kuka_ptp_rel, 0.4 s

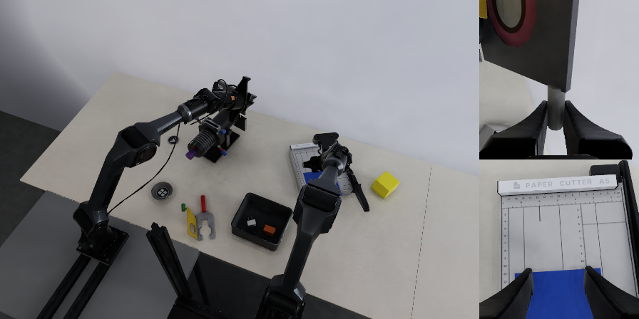R joints -2 123 -89 24 40 -47, 506 -286 90, 41 22 -89, 46 -89 -1, 51. L joints -24 130 -119 4 25 -100, 594 15 225, 77 -33 -54, 53 -13 84, 15. Camera -275 -278 1154, 54 21 -82, 36 -93 0

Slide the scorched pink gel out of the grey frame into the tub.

R: GRIP(50.2)
L: PTP_REL {A1 0.20, A2 -0.29, A3 0.73, A4 0.59, A5 -1.74, A6 -0.34}
L: GRIP(0.0)
